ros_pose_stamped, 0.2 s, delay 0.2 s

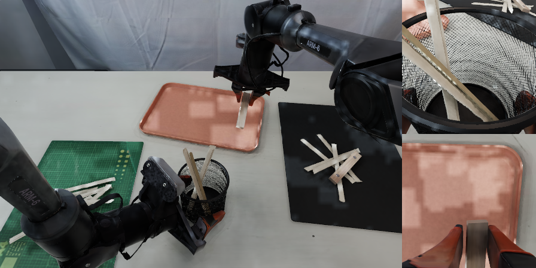R 511 -116 72, 25 3 -97, -21 -97 -8, 18. L 256 -7 36, 56 -72 -42, -79 -61 0, 86. Camera -12 -14 483, 70 1 -72, 0 -100 -1
right_pose: {position: {x: 0.5112, y: -0.1158, z: 0.0722}, orientation: {x: -0.985, y: 0.112, z: -0.126, w: 0.027}}
right_gripper: {position: 0.0176}
left_pose: {position: {x: 0.2557, y: -0.0071, z: 0.0360}, orientation: {x: 0.756, y: -0.371, z: 0.485, w: 0.236}}
left_gripper: {position: 0.0859}

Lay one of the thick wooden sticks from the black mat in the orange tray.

right_pose: {position: {x: 0.5179, y: -0.1170, z: 0.0152}, orientation: {x: -0.986, y: 0.126, z: -0.107, w: 0.012}}
right_gripper: {position: 0.0307}
left_pose: {position: {x: 0.2557, y: -0.0071, z: 0.0361}, orientation: {x: 0.756, y: -0.371, z: 0.486, w: 0.236}}
left_gripper: {position: 0.0785}
